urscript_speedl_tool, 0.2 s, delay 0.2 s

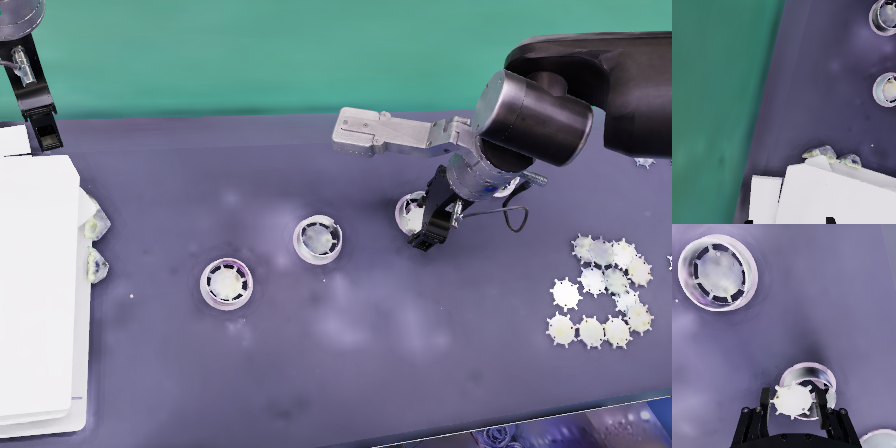R 281 709 266, 0 100 0, 28 0 96, 43. L -129 570 293, 0 100 0, 41 0 -91, 68. Camera 740, 23 92 33, 97 -24 0

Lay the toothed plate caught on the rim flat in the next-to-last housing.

speedl(in_tool([0.000, 0.008, -0.022, 0.00, 0.01, 0.01]), a=5) # right
rq_move(121) # right
speedl(in_tool([0.000, 0.000, 0.000, 0.00, 0.00, 0.00]), a=5) # left
rq_move(0) # left
